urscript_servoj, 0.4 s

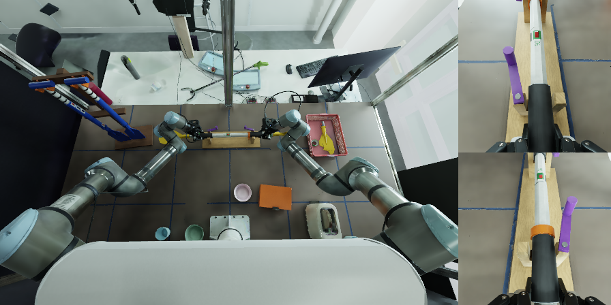R joints 57 -46 49 -28 143 -20, 680 -233 91, 0 51 -86, 100 -1 0, 37. L joints -54 -138 -47 -151 -141 20, 677 185 92, 0 -48 -88, -100 0 0, 37. Camera 152 -4 1276, 32 0 -95, -2 -100 -1
servoj([0.9895, -0.8116, 0.8533, -0.4845, 2.4976, -0.3569]) # right
rq_move(148) # right
servoj([-0.9495, -2.4167, -0.8226, -2.6316, -2.4547, 0.3516]) # left
rq_move(147) # left

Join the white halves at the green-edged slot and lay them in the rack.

servoj([0.9863, -0.8101, 0.8498, -0.4821, 2.4940, -0.3553]) # right
rq_move(255) # right
servoj([-0.9492, -2.4178, -0.8195, -2.6325, -2.4543, 0.3515]) # left
rq_move(255) # left
